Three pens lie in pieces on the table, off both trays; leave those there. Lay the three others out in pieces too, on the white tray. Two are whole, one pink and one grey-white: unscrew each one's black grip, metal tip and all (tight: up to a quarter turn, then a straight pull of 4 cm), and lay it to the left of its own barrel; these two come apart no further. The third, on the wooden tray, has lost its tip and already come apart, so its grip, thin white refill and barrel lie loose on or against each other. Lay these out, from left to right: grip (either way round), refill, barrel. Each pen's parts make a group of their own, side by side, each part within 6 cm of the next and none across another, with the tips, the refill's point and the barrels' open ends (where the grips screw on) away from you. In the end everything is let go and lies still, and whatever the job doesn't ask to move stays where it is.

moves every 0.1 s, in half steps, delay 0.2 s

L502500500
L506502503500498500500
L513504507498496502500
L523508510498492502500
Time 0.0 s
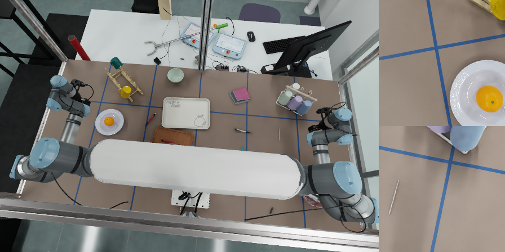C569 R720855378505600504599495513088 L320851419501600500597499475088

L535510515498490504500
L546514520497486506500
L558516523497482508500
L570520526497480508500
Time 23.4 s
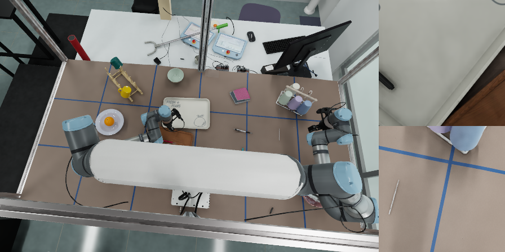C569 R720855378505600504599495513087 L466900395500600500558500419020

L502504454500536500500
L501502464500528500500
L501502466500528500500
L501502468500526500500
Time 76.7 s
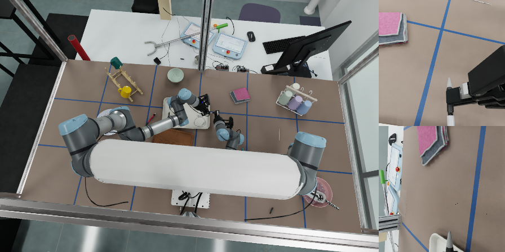C569 R555889425493562579505579439010 L542888423558581492509484402010

R508502499 L478500500
R508500499 L480500500
R508500501 L482500500
R506500501 L482500500
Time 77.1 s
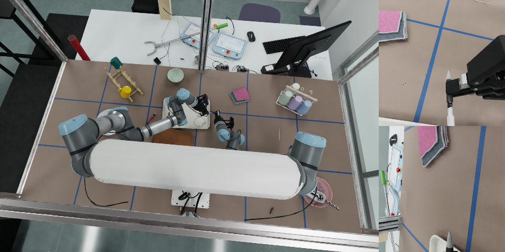C569 R556889425493561579505579439010 L540888423559581492509484402010

R506498501 L482502500
R504498502 L484502501
R504498502 L486502501
R504498502 L488502501
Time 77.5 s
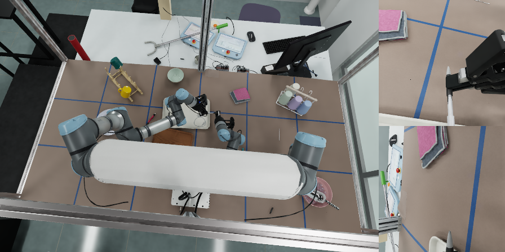C569 R557889425493561579506579439010 L538888423559580492509484402010

R504498502 L488502501
R504498502 L488502499
R504498502 L488502499
R504498502 L488502499
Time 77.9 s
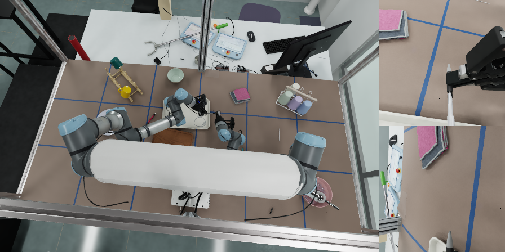C569 R557889425493561579506579439010 L537888423559580492509484402010

L488502499
L486504499
R502500500 L486504499
L486504499
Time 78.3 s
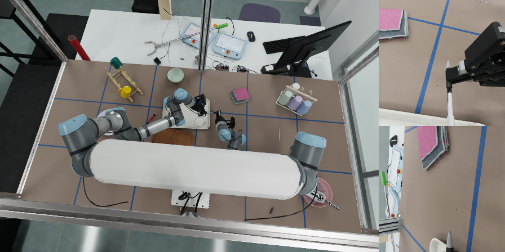C569 R558889425493561579505579439010 L536888423559580492509484402010

R502500500 L488502499
L490502501
L492502501
L494502501
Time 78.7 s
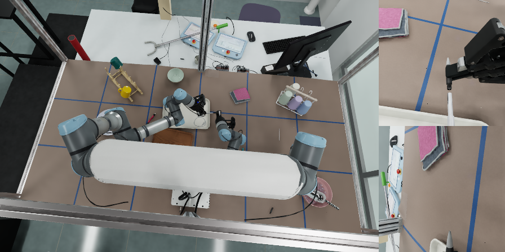C569 R558889425493561579505579439010 L535888423559580492509484402010

L494504501
L494504501
L496504500
L496502500
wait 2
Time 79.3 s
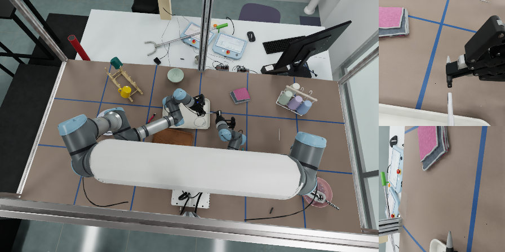C569 R558889425493561579505579439010 L534888423559581492509483402009

hold
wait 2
R502502498494488495490 L502504502502486502491
R504504496487476487490 L500510504502470504491
R508504495480464482490 L501516506504456506491
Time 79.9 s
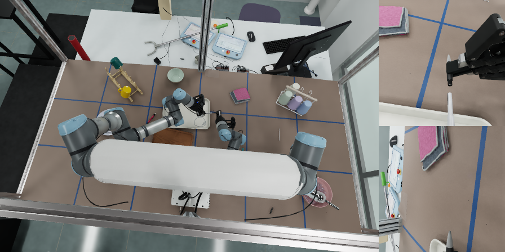C569 R558889425493561579506579439010 L534888423559581492509484402009

R509504493476456476490 L500522502504446506491
R509504493474452474490 L500524502504442506491
R511504491474450472490 L498526502504440506491
R511504491474448472490 L498526502504438506491
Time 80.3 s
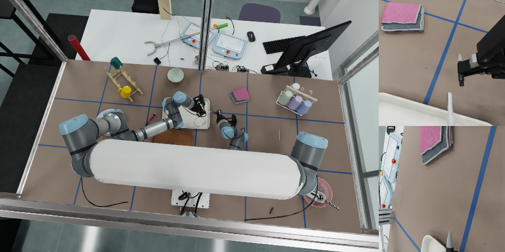C569 R559889424487569572521573435010 L534890424557582504527486405009

R511506491474448472490 L498526502504438506491
R511506491472448472490 L498524502506436505491
R513504491472450472490 L498524502506436505491
R511504491472450474490 L498524502506436505491
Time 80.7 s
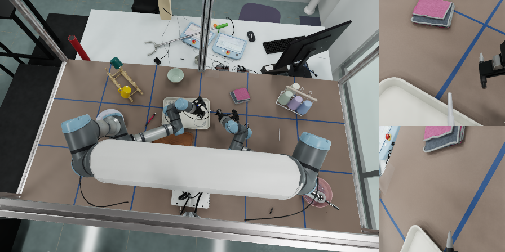C569 R560890423482578560544561434010 L533893425552583520551489415009

R511502491472450474490 L498524502506436503491
R511502491472448474490 L498524500506438503491
R511504491472448472490 L498526500506438505491
R513504491472448472490 L500524498506438505491
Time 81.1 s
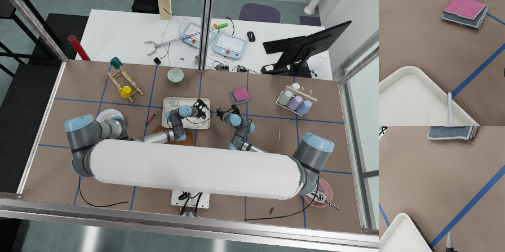C569 R561891422480586546563548439010 L533896426542584535572492431009

R513504491472448472490 L502522498506438505491
R513504491472448472490 L504520498506438503491
R513504491472450472490 L504520498506438503491
R509502493478462480490 L504516498504452504491
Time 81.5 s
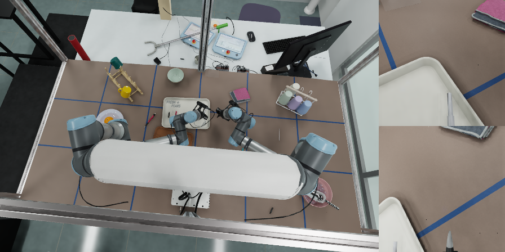C569 R563891421482593531580532450010 L532899427529583547588496452009

R509502493480464482490 L502516498504454504491
R510502495480466482490 L504516496504458504491
R508502495483468483490 L504514496504462504491
R508502495485470483490 L504514496504468502491
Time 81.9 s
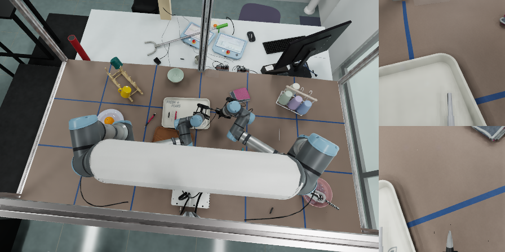C569 R564892420486597519590520462010 L531901427517583553596498472009

R506502496487474485490 L506514496502474502491
R506502496487476487490 L506514496502480500491
R506502498489480489490 L506512496502484500491
R506502498489482491490 L506512496502486500491
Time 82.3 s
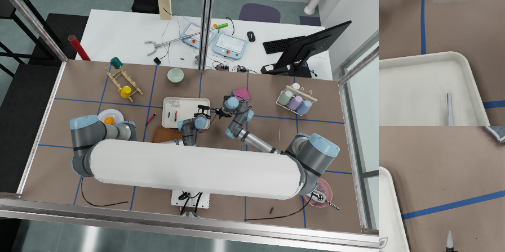C569 R565892420491599512595512473010 L531903427509582556599500485009

R504500500491486493490 L506510496500490500491
R504500500493488493490 L506508496500494500491
R504500500494488495490 L506508496
R504500500494490495490 L506508496
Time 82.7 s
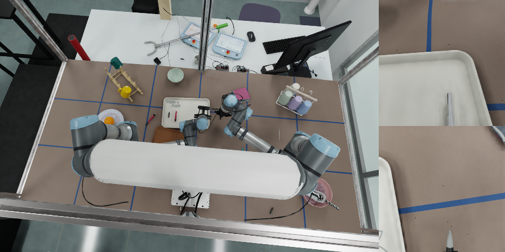C569 R566892419494600507598508479010 L531904427505582557600500490009

R504500498494490495490 L506508496
R504500498494490495490 L508508495
R502500498496490494490 L508508495
R502500500496490494490 L507508493
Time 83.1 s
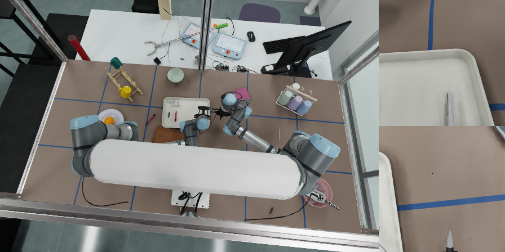C569 R566892419496600504599505483010 L531906427505582557600500491009

R502502500496490494490 L507508493
R502502500494492495490 L507508493
R504502500494492495490 L508508495
R504500500494492495490 L508506495
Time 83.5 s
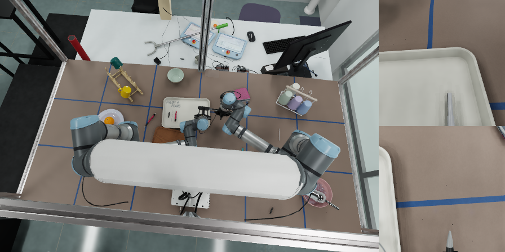C569 R566892419498600502599502488010 L531907427505582557600500491009

R502500500496494496490 L508504495
L508502495
L508502495
L506500496
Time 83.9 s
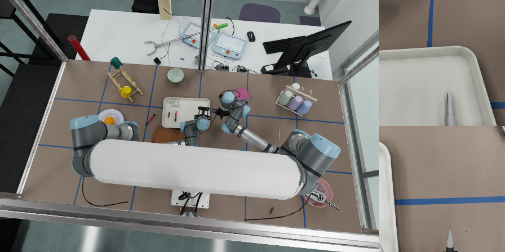C569 R567892419500600500600500491010 L531907427505582557600500491009

L506500496
hold
hold
hold
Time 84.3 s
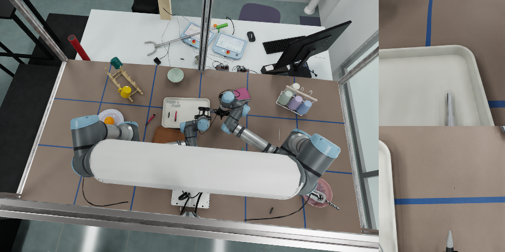C569 R567892419500600500600500491010 L532907426505582557600500491009

hold
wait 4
L498500502500500500514
L498500502500500500511
L498500502500500500511
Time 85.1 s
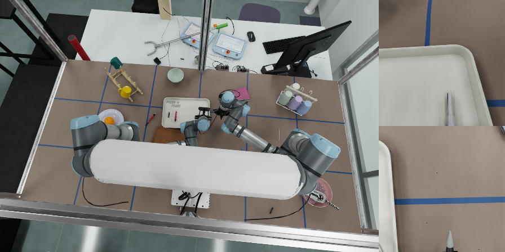C569 R566892419500600500600500491010 L532907426505582557600500491009

L498500502500500500511
hold
hold
hold
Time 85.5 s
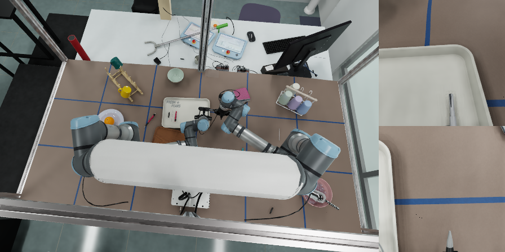C569 R566892419500600500600500491010 L532907426505582557600500491020

hold
hold
hold
hold
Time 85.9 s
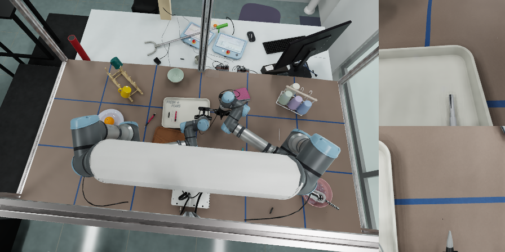C569 R566892419500600500600500491010 L532907427505582557600500491020

hold
L500488498
L500478498
L498468498500496500500
L494460499498492498500
L486460497498486496500
L480460496496482494500
L476464496496480494500
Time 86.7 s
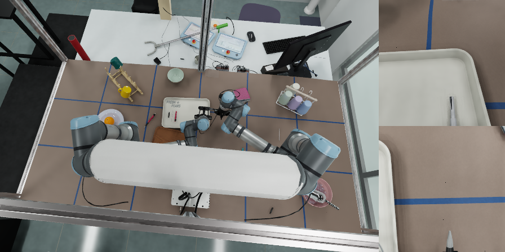C569 R567892419500600500600500491010 L532903426505582557600499493020

L467470495494478495500
L463474493494478495500
L459480493494478495500
R496500500 L457484492493476493500
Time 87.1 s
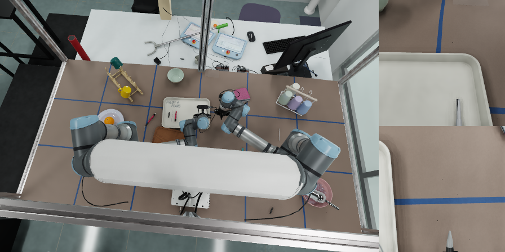C569 R567892419500600500600500491010 L528899426502583555600497501020

R490502501 L453488492493476493500
R488502501 L455490492493476493500
R482502502 L453492490493476493500
R480504500 L453494490493476493500
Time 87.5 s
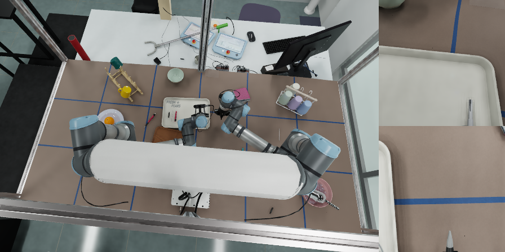C569 R566892419500600500600500491010 L523897425499585553599494511020

R480504500 L453496490494476495500
R478504500 L453498490494476495500
R478504502 L451498490494476495500
R478502502 L453498492493476493500
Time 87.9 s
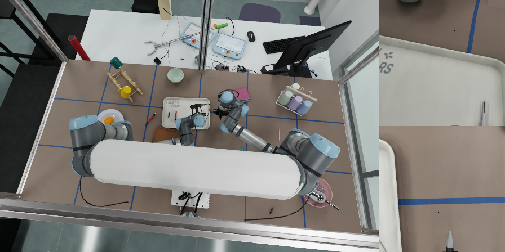C569 R564893419500600500600500491010 L518897424496586551598492521020

R476502502 L453498492493476493500
R476502502 L451498492493476493500
R476504502 L453498490493476493500
R474504502 L453498490493476493500
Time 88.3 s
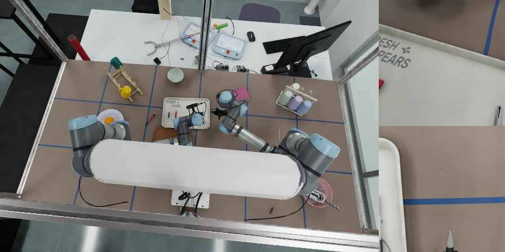C569 R562893420500600500600500491010 L512897423494588548595490530020

R472504502 L453496490493476493500
R470504501 L453496490494476495500
R468504501 L453496490494476495500
R468504501 L451498490493476493500
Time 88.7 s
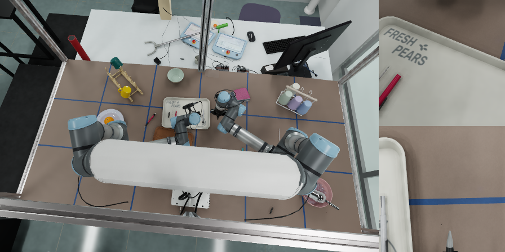C569 R559893420500600500600500491010 L506896421492589545591488540020

R468504503 L453498492493476493500
R468504503 L453498492493476493500
R468504503 L453498492493476493500
R468504503 L453498490494476495500
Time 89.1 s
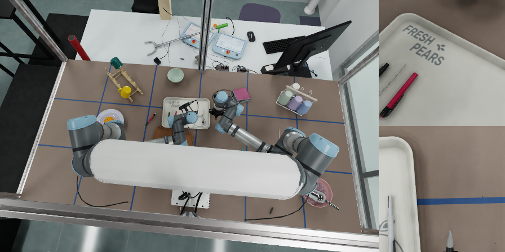C569 R556894420500600500600500491010 L501896420490591541586487549020

R468504503 L453498490494476495500
R468506503 L453498490494476495500
R468504503 L453498490493476493500
R468504501 L453496490493476493500
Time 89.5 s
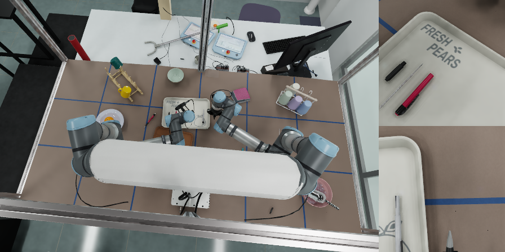C569 R553894420500600500600500491010 L495896419489592538581486557020

R468504501 L453496490493476493500
R468504501 L453496492493476493500
R468504503 L453498492493476493500
R468504503 L453498490493476493500
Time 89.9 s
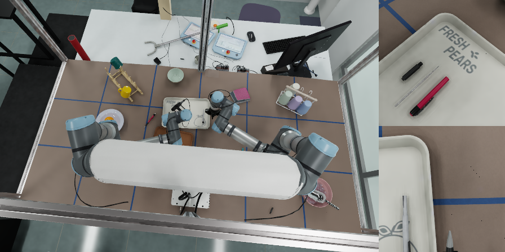C569 R549895421500600500600500491010 L489895418488593534574485565020

R468504503 L453498490494476495500
R468504503 L453498490494476495500
R468504503 L453498490494476495500
R468504503 L453498492493476493500
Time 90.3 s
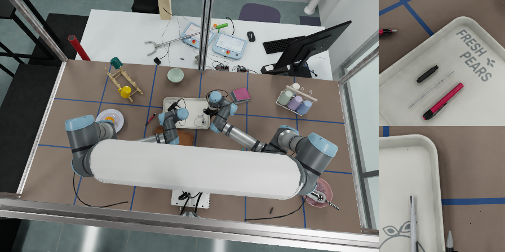C569 R546895421500600500600500491010 L484895417488594530567485573020

R468504501 L453496492493476493500
R468504501 L453496490493476493500
R468504501 L455496490493476493500
R468504503 L453496490493476493500
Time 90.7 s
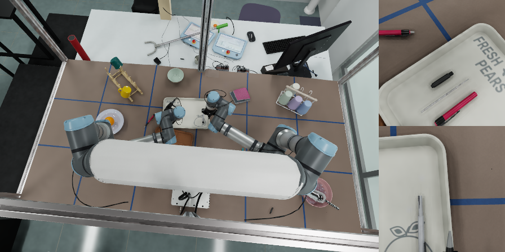C569 R543896421500600500600500491010 L478895416488596526559486579020

R466504503 L453498490493476493500
R468504503 L455498490496476494500
R468504503 L455498492496476494500
R468504501 L455498492494476495500
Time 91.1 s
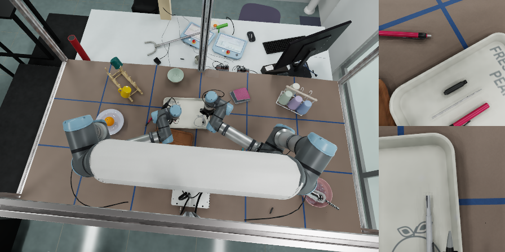C569 R539896422500600500600500491010 L472895415488597523550486585020

R468504501 L455496492493476493500
R468506501 L453496490493476493500
R468506503 L453496490493476493500
R468506503 L455496490493476493500
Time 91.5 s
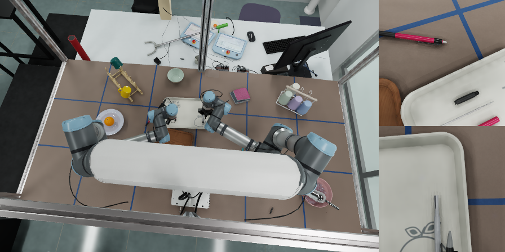C569 R536897422500600500600500491010 L467894414488597519541487590020

R468508503 L455498490493476493500
R468508503 L455498490493476493500
R468508501 L455498492493476493500
R468510501 L455496492493476493500
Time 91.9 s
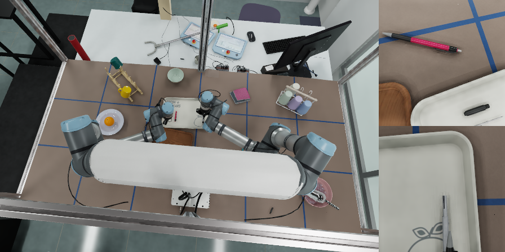C569 R533898422500600500600500491010 L461894412490598515532489594020

R470512501 L455496492493476493500
R470512501 L455496492494478495500
R472514502 L455496490494476495500
R472516502 L455498490493476493500
